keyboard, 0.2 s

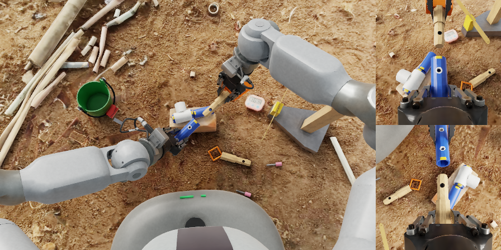R 115 1010 360, -20 96 -19, -67 0 74, 29. L -13 1045 247, 45 79 42, 68 0 -73, 32. Camera 1255, 0 97 26, 100 0 0

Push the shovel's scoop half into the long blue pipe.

R> a4 s2 x29 L> x32
